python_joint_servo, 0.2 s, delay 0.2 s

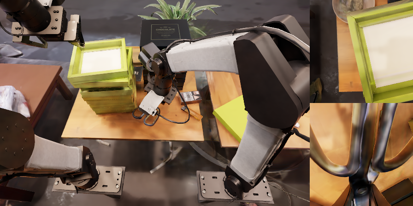R joints 40 104 68 -42 1 -113, 284 17 54, 18 11 -98, 43 88 18, 20. L joints 14 78 98 -85 5 10, 274 271 309, 43 1 -90, 4 -100 1, 98. Camera -85 8 559, 58 4 -82, 5 -100 -1
right.servo_j([0.701, 1.821, 1.193, -0.732, 0.025, -1.970])
right.gripper.move(0.020)
left.servo_j([0.237, 1.368, 1.711, -1.482, 0.089, 0.181])
left.gripper.move(0.098)

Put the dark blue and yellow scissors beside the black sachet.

right.servo_j([0.652, 1.701, 1.084, -0.742, 0.020, -1.981])
right.gripper.move(0.014)
